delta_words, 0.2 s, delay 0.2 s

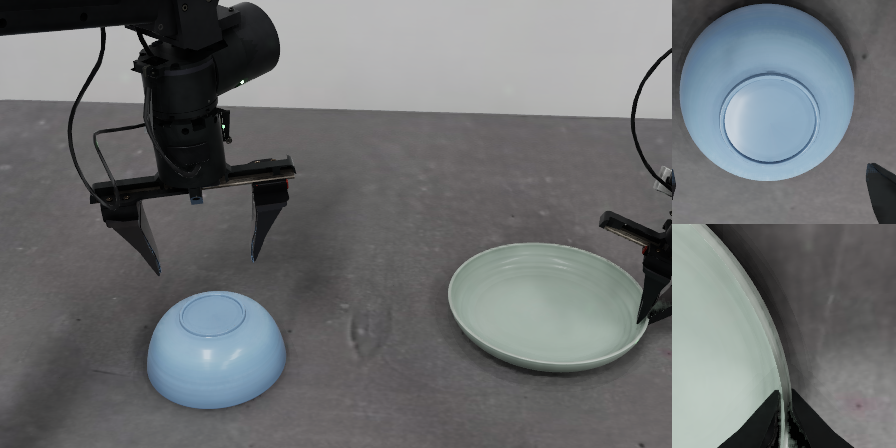R 306 558 671, -29 95 7, 90 30 -31, 3. L -117 466 643, 4 100 -1, 98 -4 18, 80. Camera 592, 0 56 83, 100 0 0

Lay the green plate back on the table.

R left 6 down 5 away 4 tipaway 1 tipleft 2 close 3 L right 4 down 11 near 1 tipleft 3 open 1
